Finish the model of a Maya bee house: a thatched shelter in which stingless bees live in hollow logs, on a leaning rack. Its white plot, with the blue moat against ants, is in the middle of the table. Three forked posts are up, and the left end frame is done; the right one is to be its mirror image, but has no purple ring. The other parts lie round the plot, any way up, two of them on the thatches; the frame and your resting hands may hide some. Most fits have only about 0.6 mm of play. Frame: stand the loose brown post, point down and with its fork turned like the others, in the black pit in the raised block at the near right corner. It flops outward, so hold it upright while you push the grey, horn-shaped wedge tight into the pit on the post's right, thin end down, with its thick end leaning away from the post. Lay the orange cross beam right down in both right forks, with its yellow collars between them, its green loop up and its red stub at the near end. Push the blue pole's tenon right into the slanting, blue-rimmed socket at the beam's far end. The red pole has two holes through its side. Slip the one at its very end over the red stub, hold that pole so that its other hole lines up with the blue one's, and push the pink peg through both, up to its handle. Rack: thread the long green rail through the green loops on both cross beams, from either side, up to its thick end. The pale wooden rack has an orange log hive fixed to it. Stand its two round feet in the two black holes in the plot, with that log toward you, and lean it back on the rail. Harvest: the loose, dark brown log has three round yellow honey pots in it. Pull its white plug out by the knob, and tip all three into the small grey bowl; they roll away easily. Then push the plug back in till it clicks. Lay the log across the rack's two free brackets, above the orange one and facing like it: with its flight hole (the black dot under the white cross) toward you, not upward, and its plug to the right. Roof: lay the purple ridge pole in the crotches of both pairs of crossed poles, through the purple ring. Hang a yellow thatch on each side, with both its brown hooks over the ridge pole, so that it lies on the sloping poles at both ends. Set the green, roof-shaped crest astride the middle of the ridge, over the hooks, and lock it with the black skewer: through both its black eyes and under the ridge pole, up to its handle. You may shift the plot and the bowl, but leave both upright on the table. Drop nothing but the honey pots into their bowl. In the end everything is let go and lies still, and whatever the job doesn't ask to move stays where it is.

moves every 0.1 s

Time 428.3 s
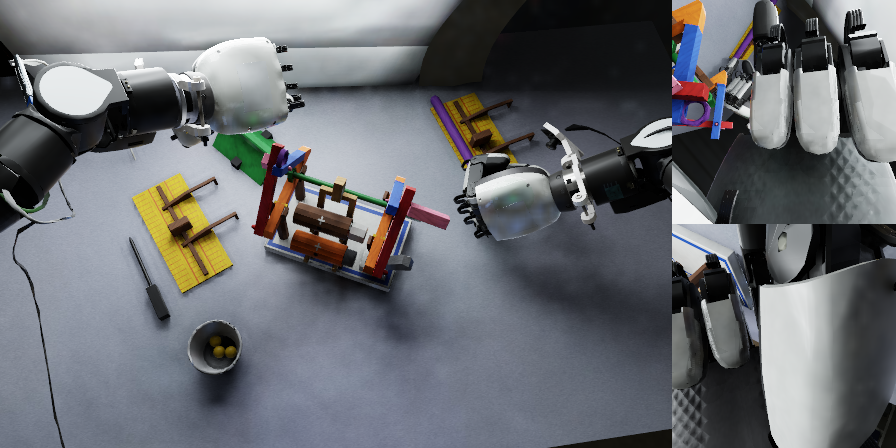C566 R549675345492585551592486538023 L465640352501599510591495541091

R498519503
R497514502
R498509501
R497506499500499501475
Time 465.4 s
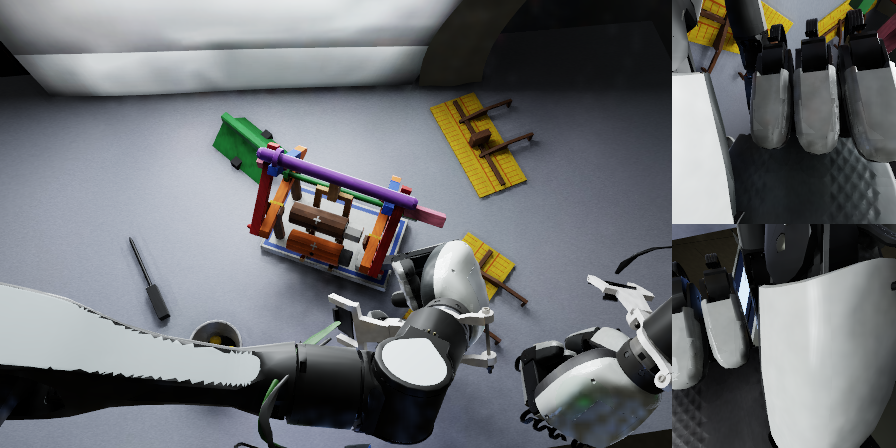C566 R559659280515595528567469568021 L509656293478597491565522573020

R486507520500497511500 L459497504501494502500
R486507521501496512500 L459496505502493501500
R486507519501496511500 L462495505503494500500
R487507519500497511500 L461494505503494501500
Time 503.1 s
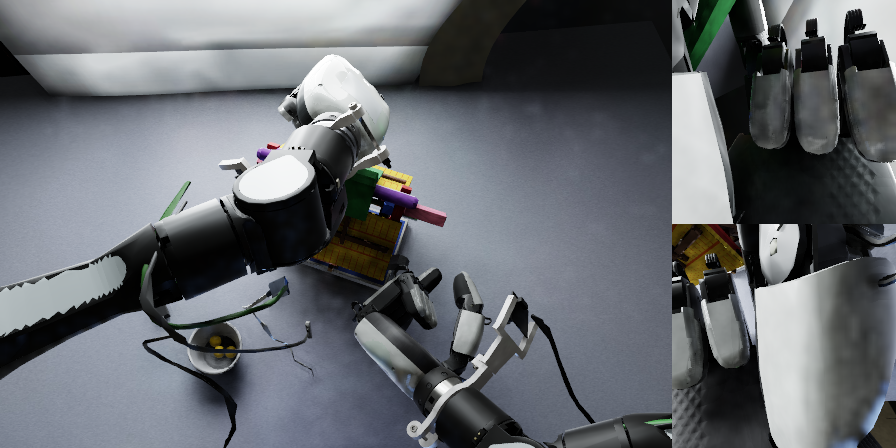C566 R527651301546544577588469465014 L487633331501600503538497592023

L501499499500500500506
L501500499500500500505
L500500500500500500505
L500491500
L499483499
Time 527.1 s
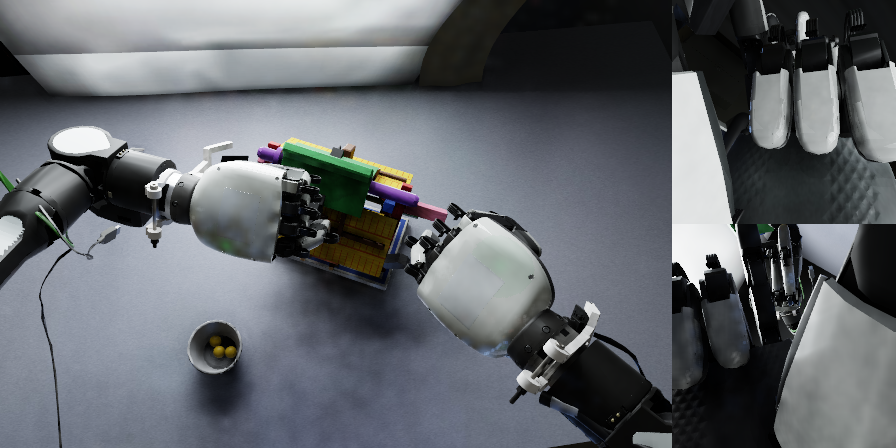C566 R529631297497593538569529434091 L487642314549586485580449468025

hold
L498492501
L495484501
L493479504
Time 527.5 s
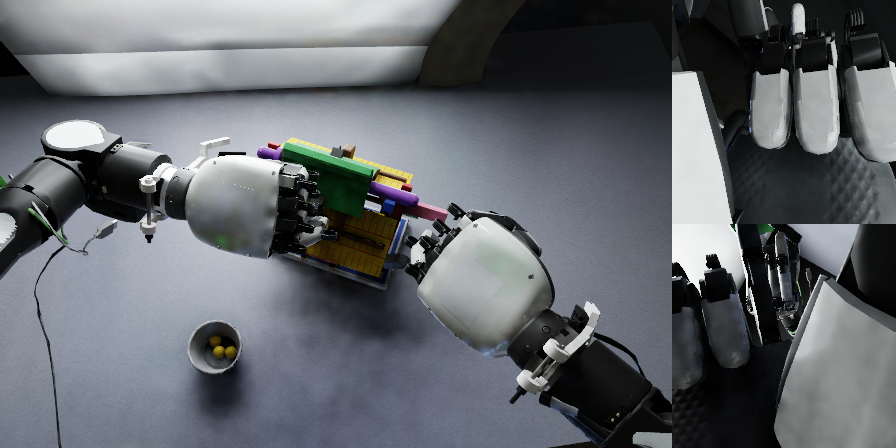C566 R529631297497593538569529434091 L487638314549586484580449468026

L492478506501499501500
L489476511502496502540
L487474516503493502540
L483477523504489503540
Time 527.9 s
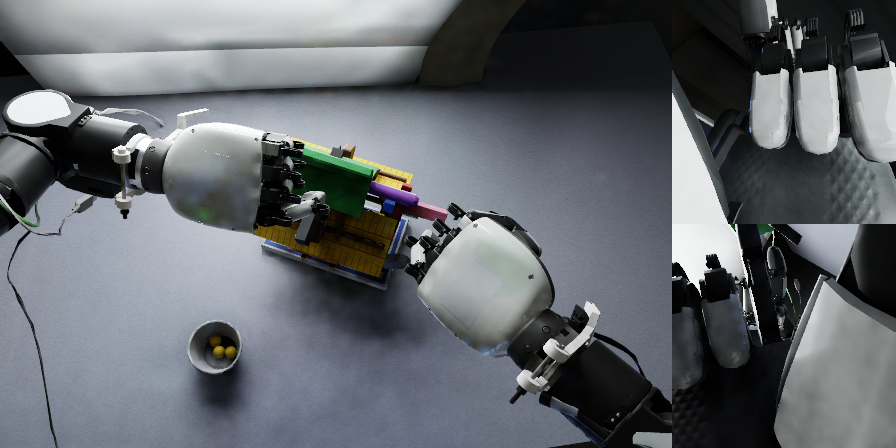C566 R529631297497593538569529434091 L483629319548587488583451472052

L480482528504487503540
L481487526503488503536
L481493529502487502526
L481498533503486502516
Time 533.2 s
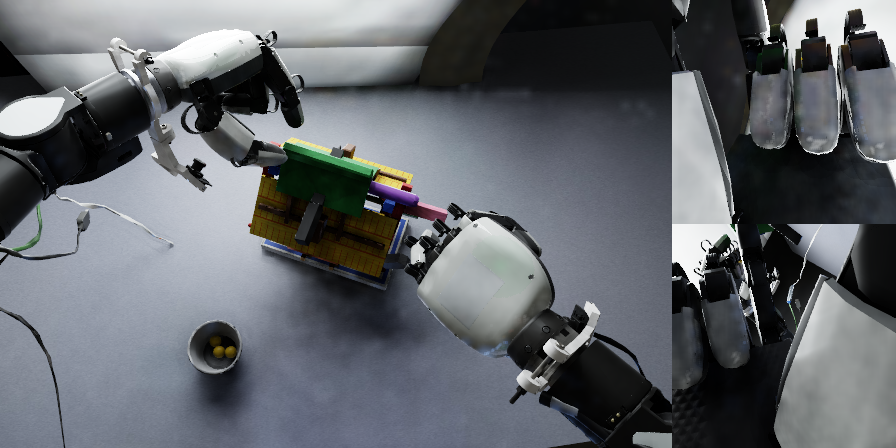C566 R529631297497593538569529434091 L482627334587537468536497593030

L503507496495498499500
L503506496496499499500
L502503498
L502501499
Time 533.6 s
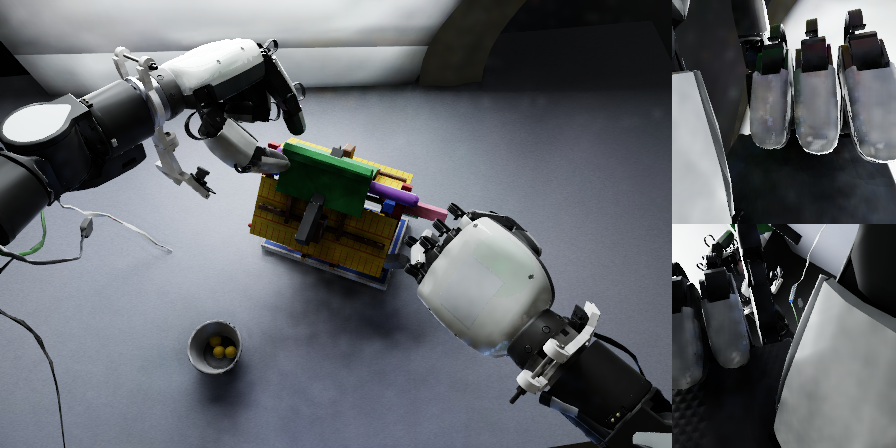C566 R529631297497593538569529434091 L482629333588535467535500594030

hold
hold
L505502498
L508504497
L510504495
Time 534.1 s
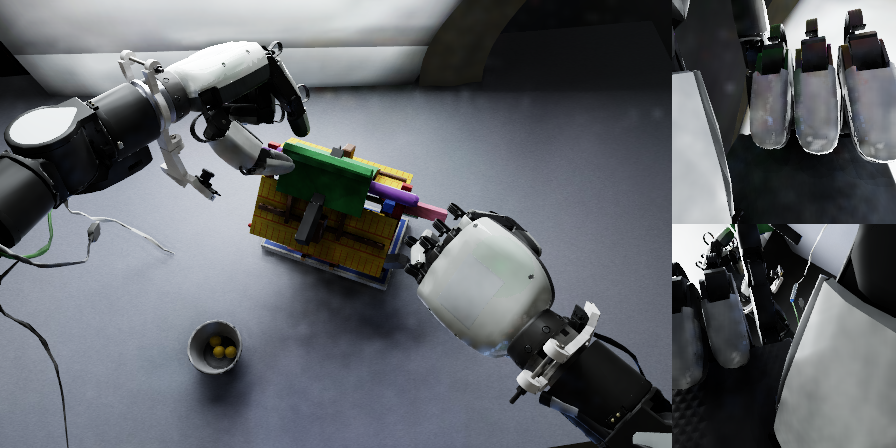C566 R529631297497593538569529434091 L484630332588535468535500594030

L511504495
L510504495
L510504496
L509504496
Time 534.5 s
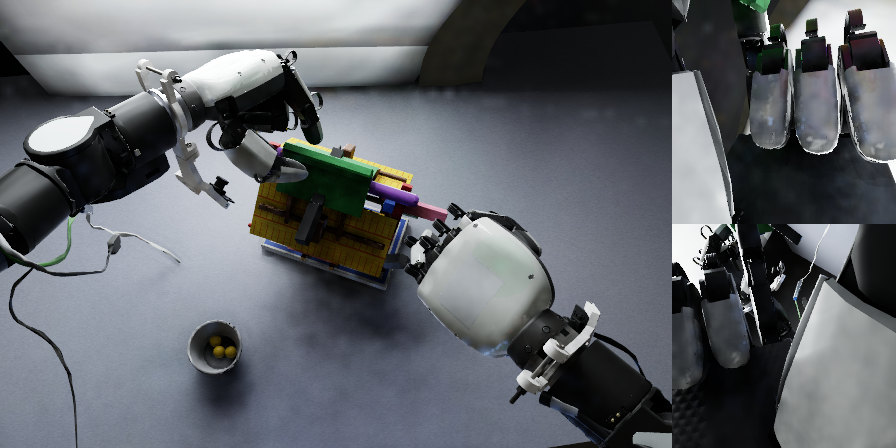C566 R529631297497593538569529434091 L487631331588535467535500594030

L509503496
L507502496
L504501498
L502501499
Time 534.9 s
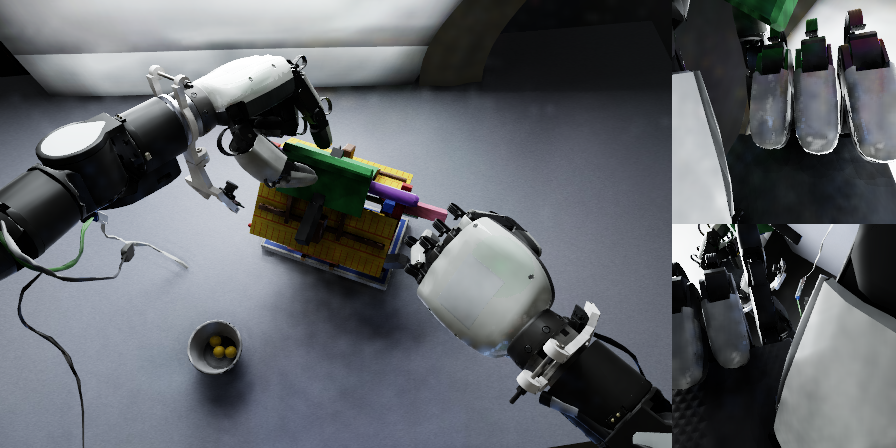C566 R529631297497593538569529434091 L490632330588535467535500594030

L500501500500499500472
L500501500500499500472
L500500499499500500484
L500500499500500500494
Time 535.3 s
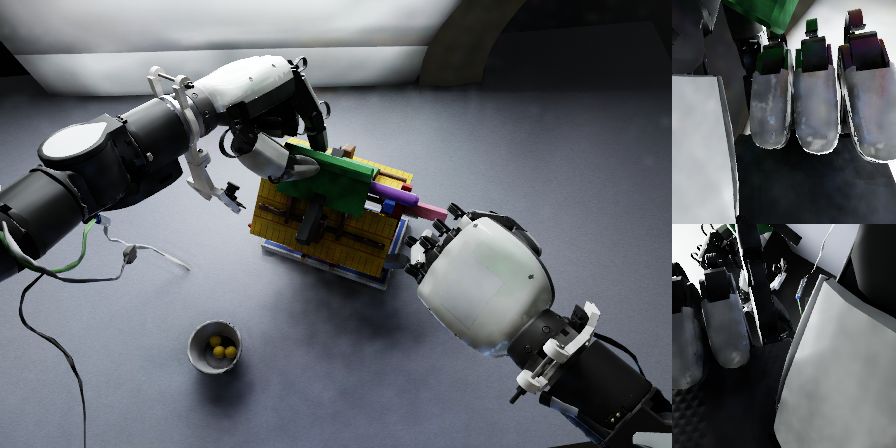C566 R529631297497593538569529434091 L490632330588534468534501594010

L499501500501500501494
L500500500499500499494
L502500499
L504499499
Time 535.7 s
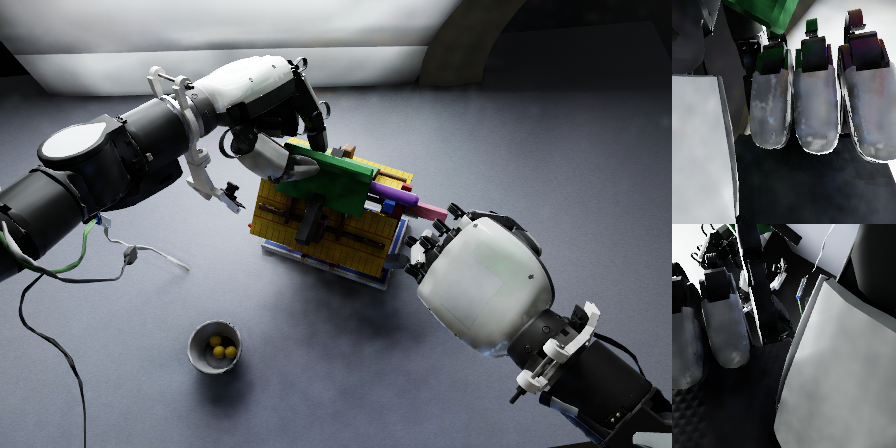C566 R529631297497593538569529434091 L490632330588534468534501594010

L505498499
L507498498
L505499498
L504499499
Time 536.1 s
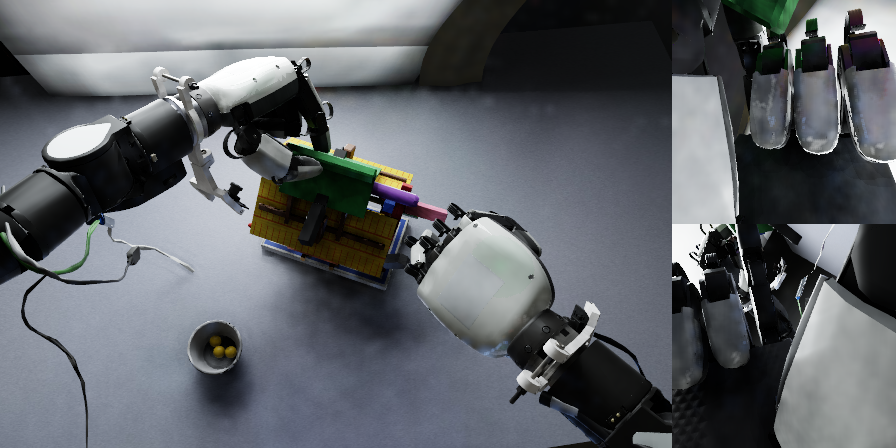C566 R529631297497593538569529434091 L491632330588535468534501594010

L502499499
L502500499
L502500499
L502499499
L502499500
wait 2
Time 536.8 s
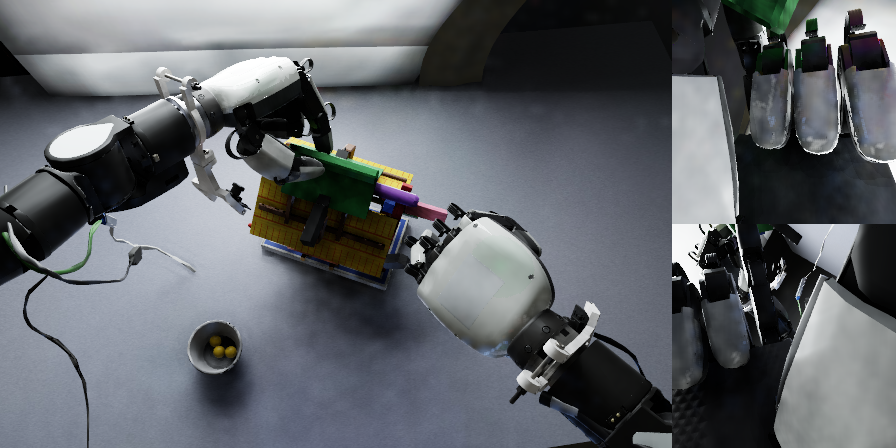C566 R529631297497593538569529434091 L491632329588535468534501594010

hold
hold
L500500500501500500525
L500500500501500500525
L500500500500499500516
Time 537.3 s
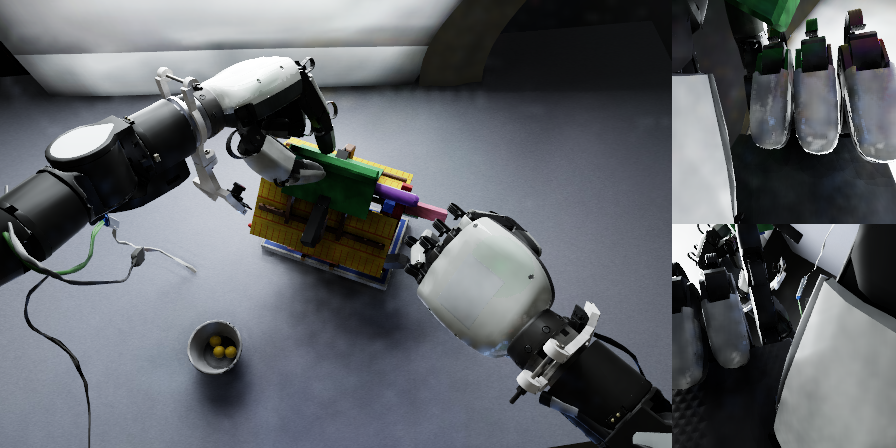C566 R529631297497593538569529434091 L492632329588535468534500594019

L499500500500500500511
L499500500500500500508
L498500501501500500506
L499500501500500500505
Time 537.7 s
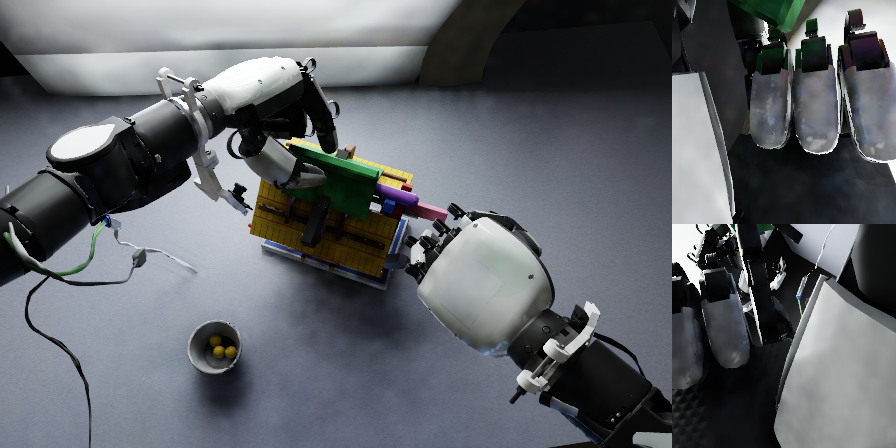C566 R529631297497593538569529434091 L492631329588534467535500594024

hold
hold
L494495503
L488489504500499500500
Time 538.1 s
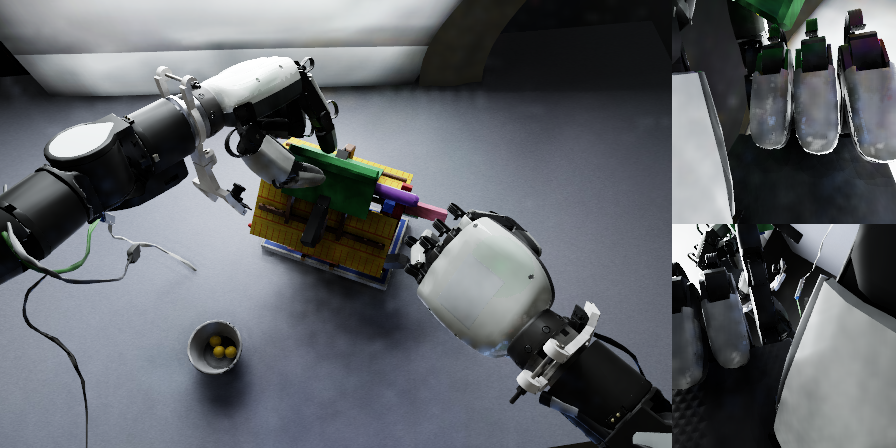C566 R529631297497593538569529434091 L491630329588533467535501594024

L485487506502499501540
L484486507502499502540
L482487505503500502540
L479488504505501502540
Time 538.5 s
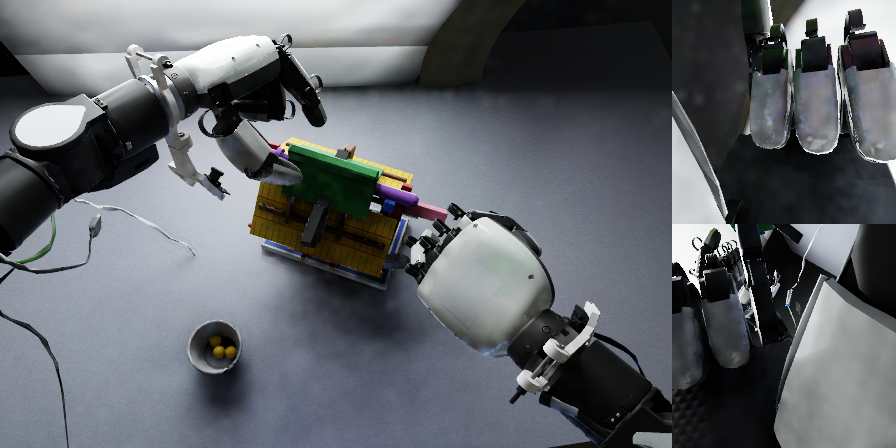C566 R529631297497593538569529434091 L486625331588535468535499594061

L474489501505500503537
L472491501506499504527
L474494500506499504517
L484496499503499502511
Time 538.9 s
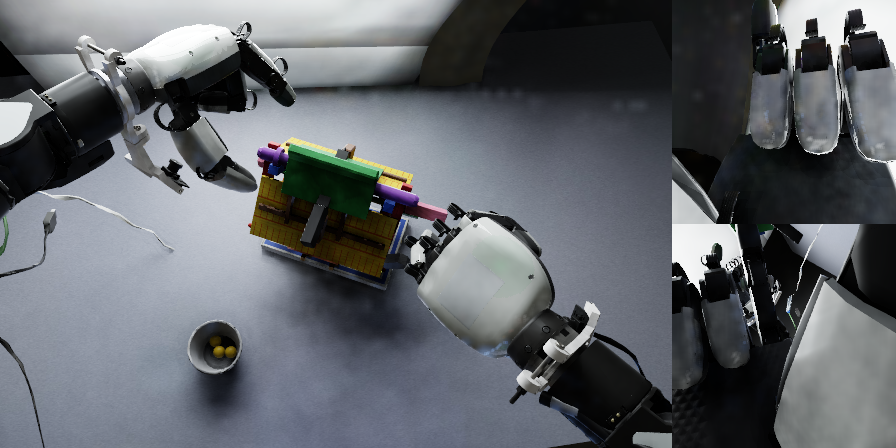C566 R529631297497593538569529434091 L476622331586542472534494594087

L488499498501499502507
L489502498501499503505
L490503499502500503505
L491502499
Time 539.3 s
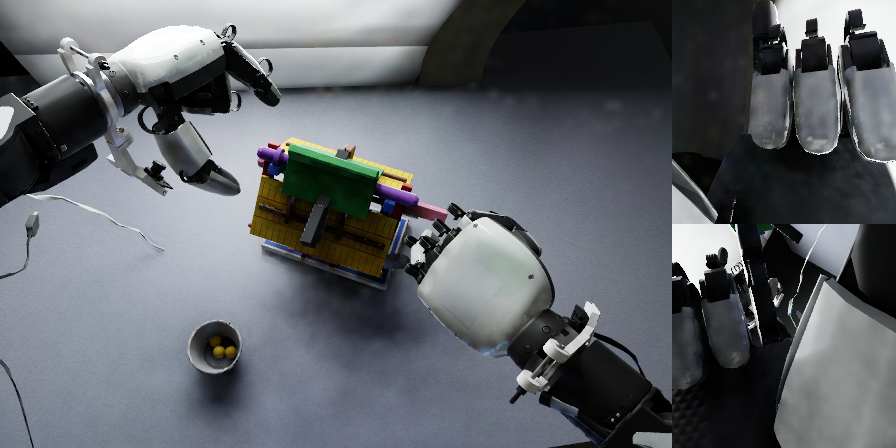C566 R529631297497593538569529434091 L472623331585546473534492594089

L492501499500499501500
L492502499500499502500
L491503500501499502500
L493502499501499502500
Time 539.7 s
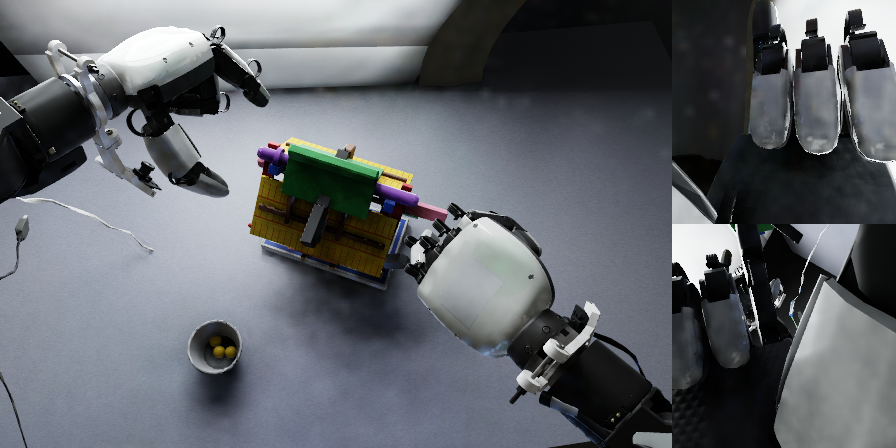C566 R529631297497593538569529434091 L469623331584548475533492594090

L497501498
hold
hold
hold
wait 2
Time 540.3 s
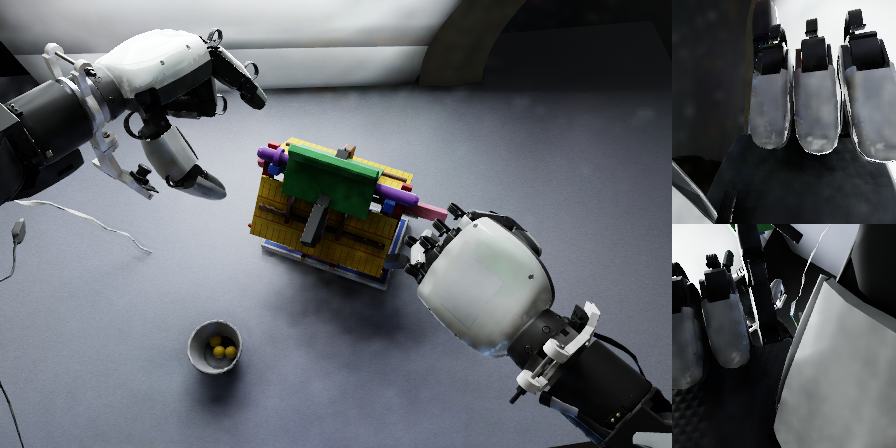C566 R529631297497593538569529434091 L469623330584549475533492594090

hold
hold
hold
hold
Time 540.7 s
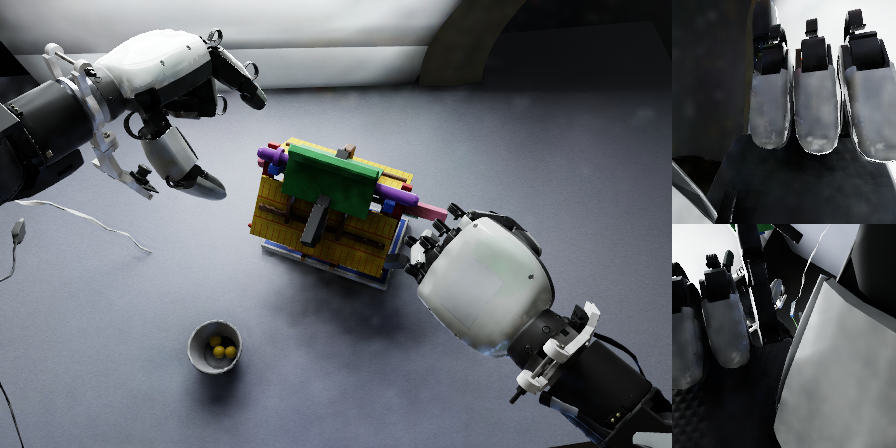C566 R529631297497593538569529434091 L469623330584549475533492594090

hold
hold
hold
hold
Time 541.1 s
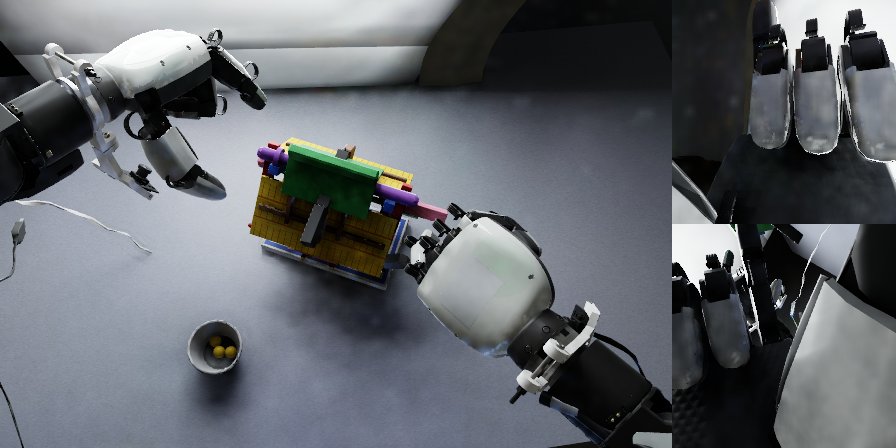C566 R529631297497593538569529434091 L469623330584549475533492594090

done
